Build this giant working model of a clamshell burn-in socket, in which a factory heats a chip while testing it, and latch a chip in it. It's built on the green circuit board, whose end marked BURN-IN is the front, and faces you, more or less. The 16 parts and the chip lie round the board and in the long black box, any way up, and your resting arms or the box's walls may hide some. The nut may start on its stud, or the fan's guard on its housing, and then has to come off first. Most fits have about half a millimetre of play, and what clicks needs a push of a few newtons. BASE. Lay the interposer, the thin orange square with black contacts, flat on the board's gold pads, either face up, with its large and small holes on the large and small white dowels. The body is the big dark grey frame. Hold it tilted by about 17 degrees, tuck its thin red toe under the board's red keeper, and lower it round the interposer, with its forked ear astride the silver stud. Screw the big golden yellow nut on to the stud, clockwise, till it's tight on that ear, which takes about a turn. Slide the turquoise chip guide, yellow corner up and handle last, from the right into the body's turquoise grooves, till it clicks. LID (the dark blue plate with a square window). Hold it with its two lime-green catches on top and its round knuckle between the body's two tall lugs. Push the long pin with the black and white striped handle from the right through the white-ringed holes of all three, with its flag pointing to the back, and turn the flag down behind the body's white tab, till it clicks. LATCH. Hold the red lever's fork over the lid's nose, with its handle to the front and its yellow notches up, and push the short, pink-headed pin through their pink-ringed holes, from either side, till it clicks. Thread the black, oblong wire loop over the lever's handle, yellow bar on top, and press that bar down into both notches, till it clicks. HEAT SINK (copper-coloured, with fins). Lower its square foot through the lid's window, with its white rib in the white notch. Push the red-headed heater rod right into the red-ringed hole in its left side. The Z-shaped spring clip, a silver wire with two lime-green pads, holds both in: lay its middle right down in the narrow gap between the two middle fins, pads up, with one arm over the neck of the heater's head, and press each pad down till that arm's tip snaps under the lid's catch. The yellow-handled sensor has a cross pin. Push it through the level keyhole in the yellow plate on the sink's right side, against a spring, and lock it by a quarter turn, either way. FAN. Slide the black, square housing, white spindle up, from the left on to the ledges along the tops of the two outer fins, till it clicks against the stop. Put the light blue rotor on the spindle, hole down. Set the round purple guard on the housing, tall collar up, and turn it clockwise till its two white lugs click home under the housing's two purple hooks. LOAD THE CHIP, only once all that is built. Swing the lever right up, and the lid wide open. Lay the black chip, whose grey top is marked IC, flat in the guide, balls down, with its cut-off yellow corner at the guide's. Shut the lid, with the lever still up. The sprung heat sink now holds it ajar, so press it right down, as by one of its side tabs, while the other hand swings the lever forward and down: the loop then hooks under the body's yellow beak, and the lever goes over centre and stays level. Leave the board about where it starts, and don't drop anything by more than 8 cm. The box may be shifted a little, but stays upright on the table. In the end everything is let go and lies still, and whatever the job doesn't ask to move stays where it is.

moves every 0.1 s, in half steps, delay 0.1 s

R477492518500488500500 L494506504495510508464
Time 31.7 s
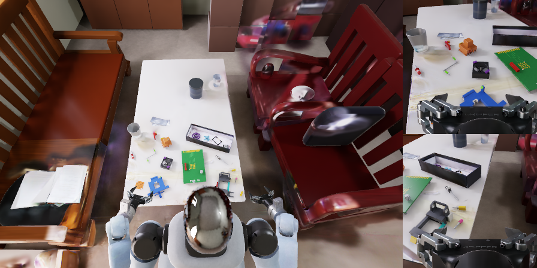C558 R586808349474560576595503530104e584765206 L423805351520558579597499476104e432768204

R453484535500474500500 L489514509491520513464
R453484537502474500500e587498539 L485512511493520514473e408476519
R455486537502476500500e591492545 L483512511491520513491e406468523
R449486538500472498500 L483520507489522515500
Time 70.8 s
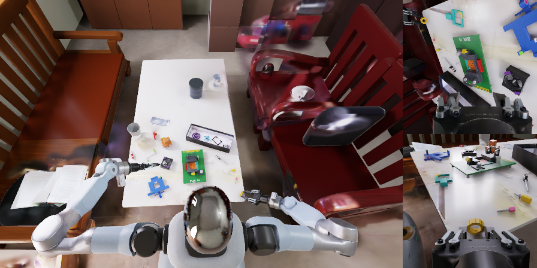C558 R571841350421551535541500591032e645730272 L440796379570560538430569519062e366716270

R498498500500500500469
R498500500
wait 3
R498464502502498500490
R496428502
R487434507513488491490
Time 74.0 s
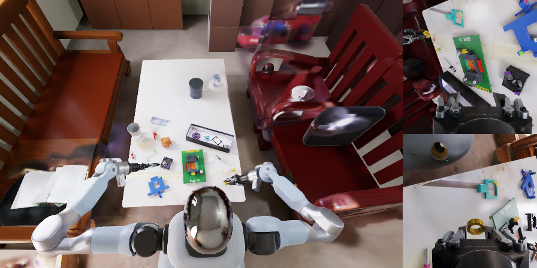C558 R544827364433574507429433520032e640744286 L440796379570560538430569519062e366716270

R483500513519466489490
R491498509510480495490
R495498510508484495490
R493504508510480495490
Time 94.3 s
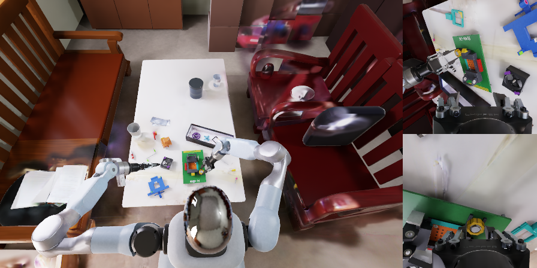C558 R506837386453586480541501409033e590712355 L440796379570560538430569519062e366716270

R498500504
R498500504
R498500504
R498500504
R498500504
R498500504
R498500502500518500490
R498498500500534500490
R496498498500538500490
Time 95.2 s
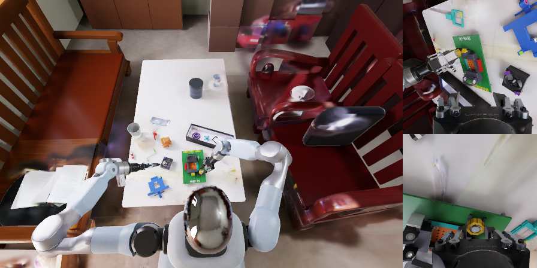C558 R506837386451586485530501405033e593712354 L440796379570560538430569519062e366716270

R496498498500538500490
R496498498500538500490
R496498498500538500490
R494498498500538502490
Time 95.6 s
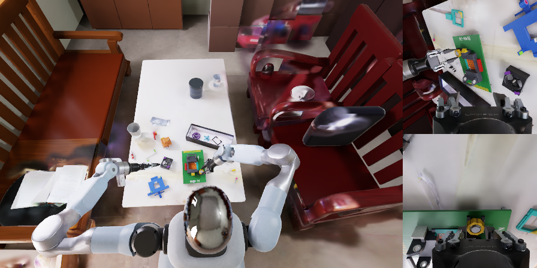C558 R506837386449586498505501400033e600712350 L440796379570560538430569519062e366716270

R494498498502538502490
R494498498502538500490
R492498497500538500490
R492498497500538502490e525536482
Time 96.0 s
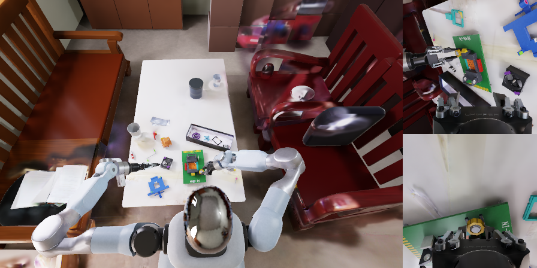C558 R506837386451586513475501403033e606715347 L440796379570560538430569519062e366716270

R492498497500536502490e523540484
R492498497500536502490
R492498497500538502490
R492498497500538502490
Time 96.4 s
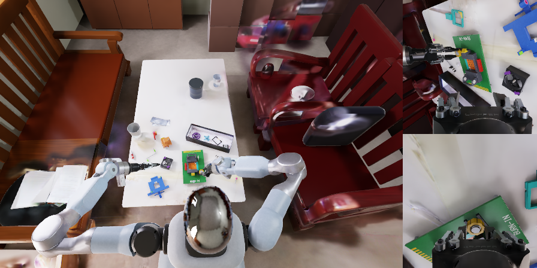C558 R506837386457586527449501414033e610721344 L440796379570560538430569519062e366716270

R490498497500536502490
R490498499500534502490
R492498499500532502490
R492498501502528502490
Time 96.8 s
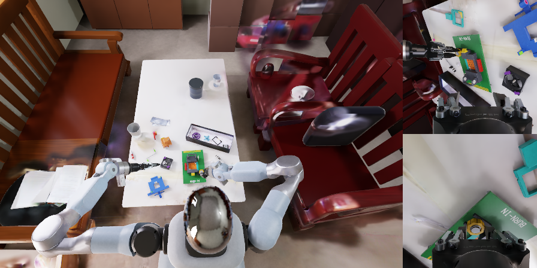C558 R506837386466586537428502431033e609728344 L440796379570560538430569519062e366716270

R492498501502526502490
R492496501500526502490
R492496501500524502490
R492496503500524502490e488534499
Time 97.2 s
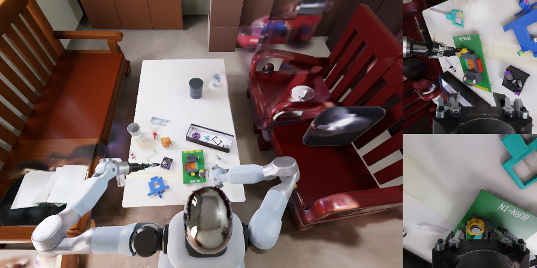C558 R506837386475586544415502447033e607733344 L440796379570560538430569519062e366716270

R492496503502526504490e486536499
R492496503502526504490
R492496503500526502490
R492496505500526502490
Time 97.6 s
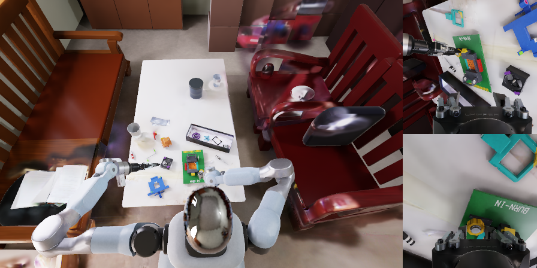C558 R506837386483586548407502464033e603739345 L440796379570560538430569519062e366716270

R492496505502526502490
R492496505502526502490
R492496505500526502490
R492496505500526504490
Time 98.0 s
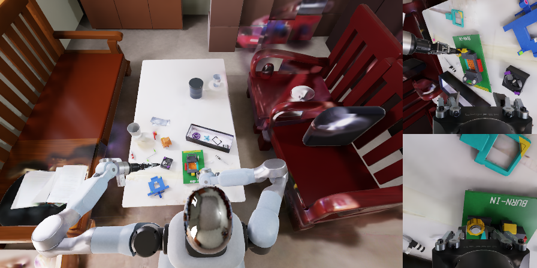C558 R506837386493586550402503483033e598743347 L440796379570560538430569519062e366716270

R491496507502526504490
R493496508502526502490
R493496508502526502490
R491496507502514502490
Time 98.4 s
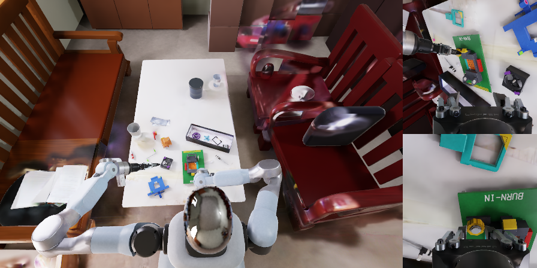C558 R506838386503586551400502502033e592747348 L440796379570560538430569519062e366716270

R491496507e491490509
R493496508e495486508
R493496508
R494496506
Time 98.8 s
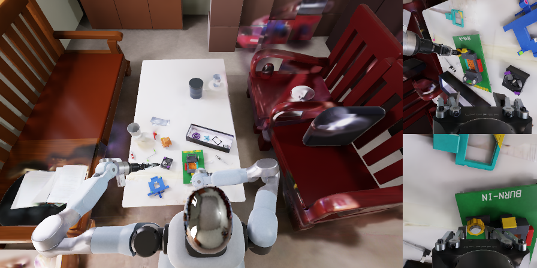C558 R506838386505586551400502506033e590747349 L440796379570560538430569519062e366716270

R494496506
R493496508
R493496508
R498496502500500502514
R500498498500500500512
R500498498500500500510
Re493478512
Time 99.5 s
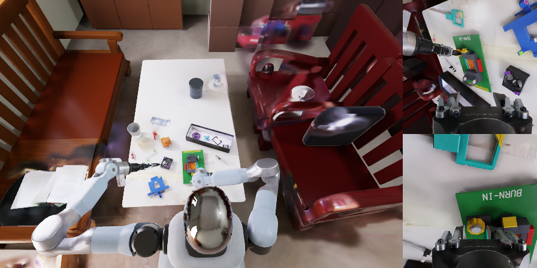C558 R506837386505586551400502506042e590746349 L440796379570560538430569519062e366716270

Re493478512
R494496504500482500500
R492500501500466502500
R496498502500462502500
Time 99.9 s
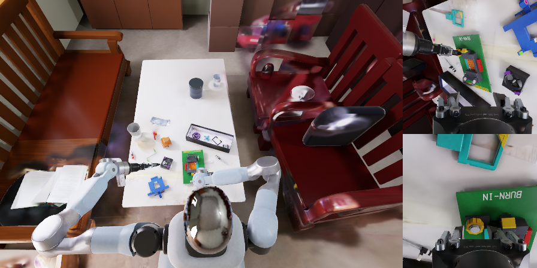C558 R506837387499586551400502494043e592741350 L440796379570560538430569519062e366716270

R494498498500462502500
R496498498500460502500
R496498496500460500500
R498498494500462500500
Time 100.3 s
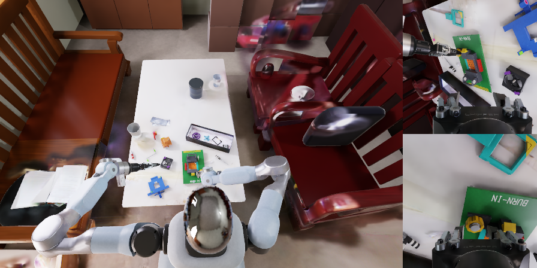C558 R505837387484586549406502466043e601735347 L440796379570560538430569519062e366716270

R498500494498462500500
R499500492498460500500
R500500498500462500500
R502500500500464500500
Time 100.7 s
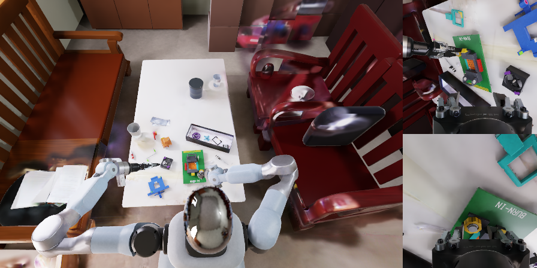C558 R504837386472586543418501443043e606730346 L440796379570560538430569519062e366716270

R502500500500462500500e521482488
R502500500500462500500e519484489
R504500500498464500500
R504500502500464500500
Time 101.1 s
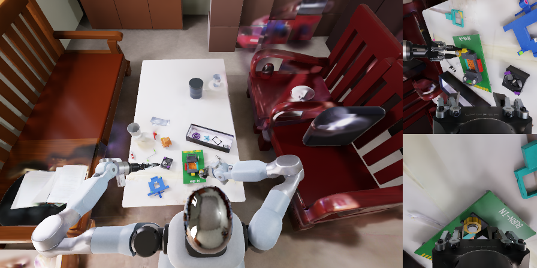C558 R504837385461586533437501422044e609725344 L440796379570560538430569519062e366716270

R504500502500464500500
R506502500498464498500
R506502502500462498500
R506502504500462500500
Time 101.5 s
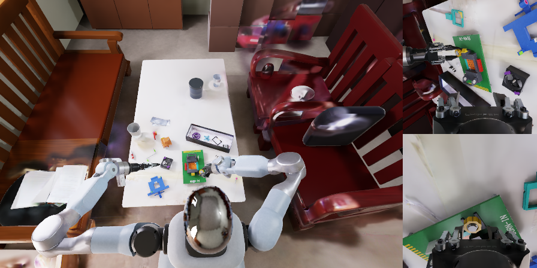C558 R504837385452586519465501406044e608719345 L440796379570560538430569519062e366716270

R506502504500464500500
R506500504500464498500
R506500504500464498500
R504500506500480500500
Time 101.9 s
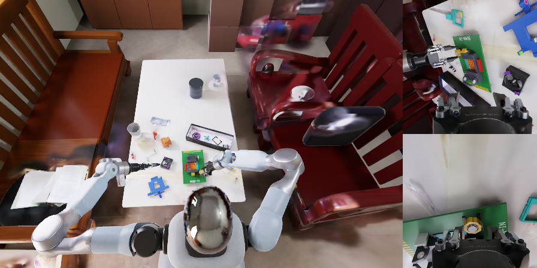C558 R505837384449586506489501401044e605716347 L440796379570560538430569519062e366716270

R505502508e500506500
hold
hold
hold
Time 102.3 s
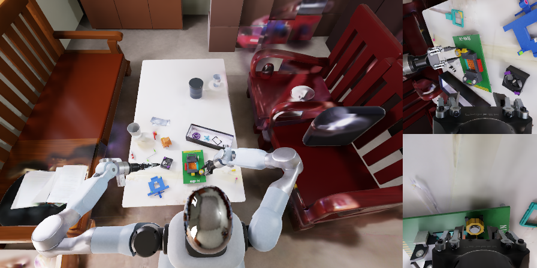C558 R505838385449586504494501400044e604715348 L440796379570560538430569519062e366716270

hold
R500498500500500500460
R500498500500500500460
R498500498500500500468
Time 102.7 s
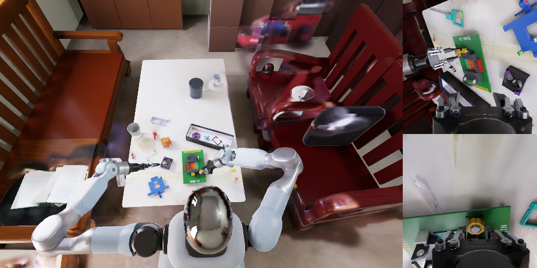C558 R505837386449586504494501400032e604716348 L440796379570560538430569519062e366716270

R498500498500500500469
R498500498500500500469
R498500498500500500469
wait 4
R498500498500510500490
R498498498500520500490
R498498496500522500490
R496498498500522500490
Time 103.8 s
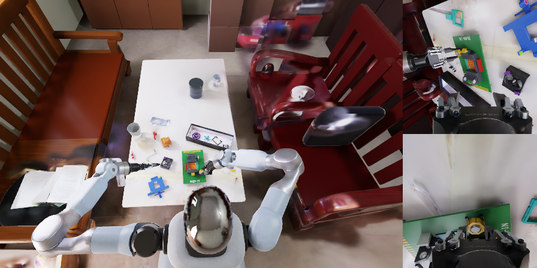C558 R505837386450586509485502401032e606717347 L440796379570560538430569519062e366716270

R496498498498524502490
R496498496498524502490
R496498498500524502490
R494498498500524500490
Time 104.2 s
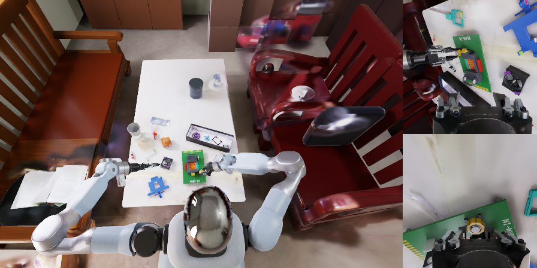C558 R505837386452586518467501406032e609719345 L440796379570560538430569519062e366716270

R494498496500522500490
R494498498500522502490
R494498496500524502490
R494496496500524502490
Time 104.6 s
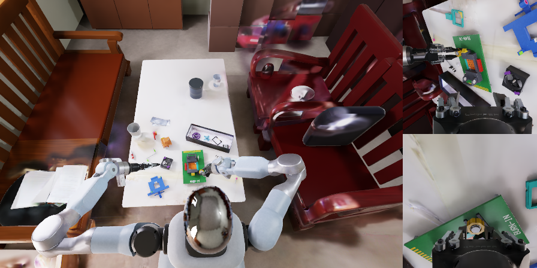C558 R505838386456586526450501413032e610723343 L440796379570560538430569519062e366716270

R494496498500522502490
R492496497500522502490
R492496497500522502490
R492496497500524502490
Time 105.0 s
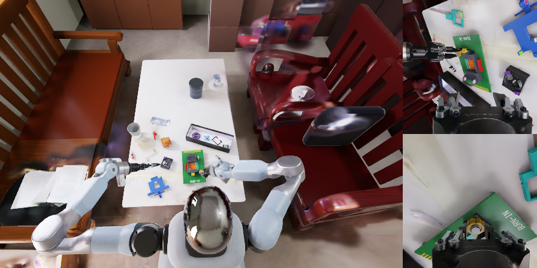C558 R506838386463586534434502425032e610728343 L440796379570560538430569519062e366716270

R492496497500524502490
R492496497500522502490
R490496497500522502490
R490496497500524502490
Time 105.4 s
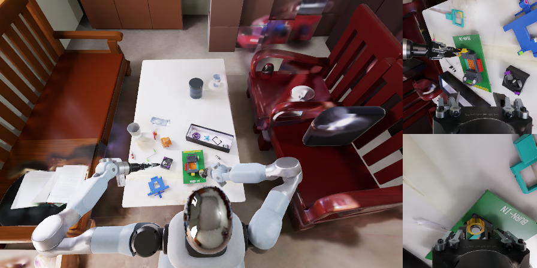C558 R506838386469586541422502438032e609731343 L440796379570560538430569519062e366716270

R490496497500512502490
R490496497
R492496497
R492496497
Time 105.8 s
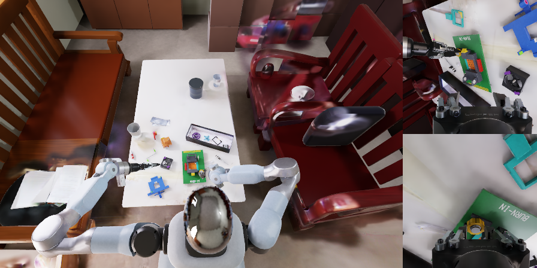C558 R506838386472586542418502443032e608734344 L440796379570560538430569519062e366716270

R492496497
R492496497
R492496497
R492496497
R494496498500510500490
R494496498500522500490
R494496498502526500490
R496498498502524502490
R498498500500524502490
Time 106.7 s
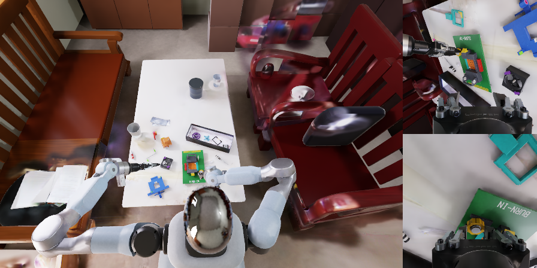C558 R505838386479586546410502456032e605737345 L440796379570560538430569519062e366716270

R498496500500526500490
R500496502502526500490
R502496506502528500490e478532500
R503496508500528500490e476530502
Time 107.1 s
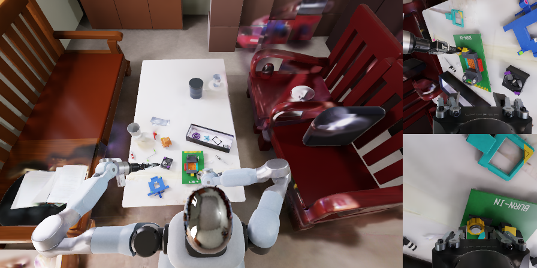C558 R505838385487586549404501473032e600742346 L440796379570560538430569519062e366716270

R503496510502528500490
R505496512502530500490
R500500500500500500490
R500500500500500500490
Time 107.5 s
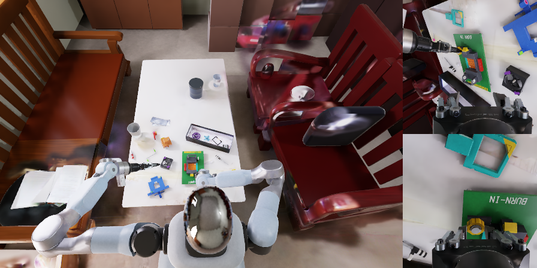C558 R505838384495586550401501488032e595747346 L440796379570560538430569519062e366716270

R504498500
hold
R506498504
R504498504
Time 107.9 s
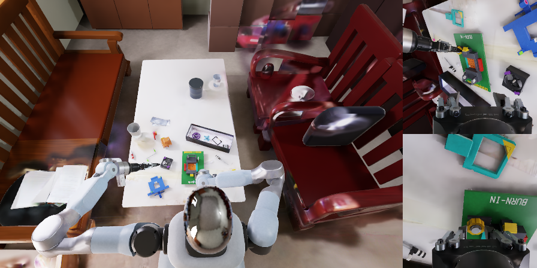C558 R504838384495586550401501488032e596747346 L440796379570560538430569519062e366716270

R504498504500502500514
R506498504500502500510
R506498504500502500508
R504500502
hold
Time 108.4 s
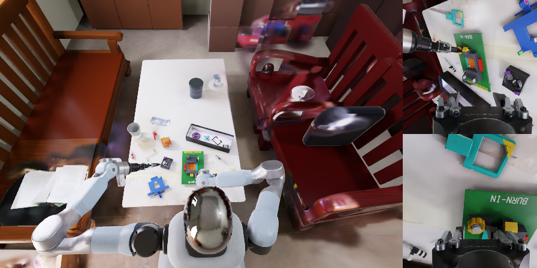C558 R505838384495586550401501489040e596747346 L440796379570560538430569519062e366716270

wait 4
R502492496
R503482490
R502456474
R503436462
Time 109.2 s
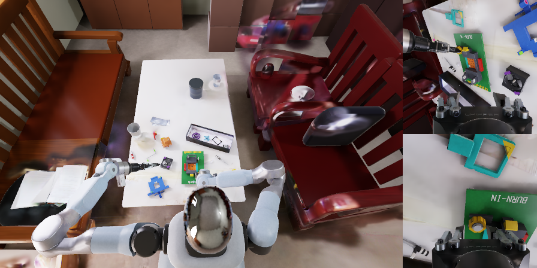C558 R506835383496587550401501490040e596745346 L440796379570560538430569519062e366716270

R496454474e503470510
R493484489e495480510
hold
R500502496
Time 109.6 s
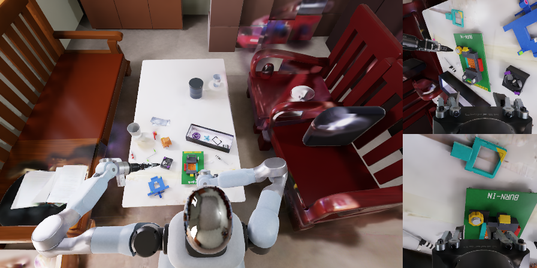C558 R506828379496586550401501490040e597741348 L440796379570560538430569519062e366716270

R500500496
R500502496
R500502498
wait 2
R522480500499498512500 L521510492506512504474
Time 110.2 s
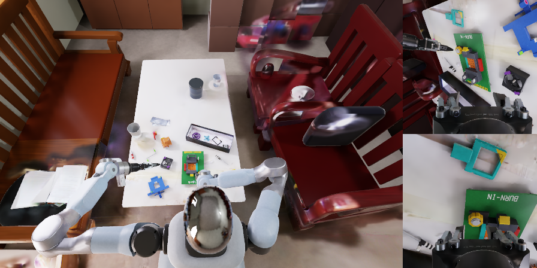C558 R505828379495586550401501489040e601740345 L440796379570560538430569519062e366716271

R542460501498494524500 L542522481511524509474
R540462503498496520500 L540520481508522505482
R534460499496494522500 L540520479508522505495
R540454499496492528500 L544526479511526509500
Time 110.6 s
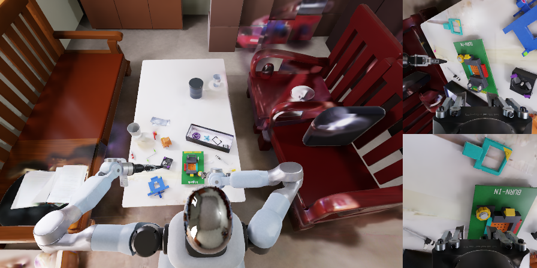C558 R512822379482586548402487486040e614736337 L446799377572561532431565533038e366715274

R540462505498498520500 L540520481508520507500
R536462501498496520500 L542520481508522507500
R540454499498492526500 L548524478511528509500
R542464505499498518500 L542518479508522507500
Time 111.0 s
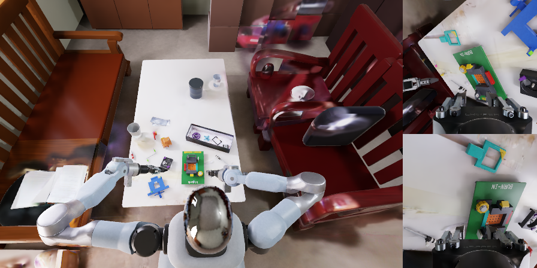C558 R520814378465582545407469482040e630729321 L453803374573563525434557549037e367713281

R538464503498496520500 L540520479508520507500
R542454501498492528500 L546526477512526507500
R547466510499498518500 L542518479508522505500
R545466511499498518500 L540520479508522507500
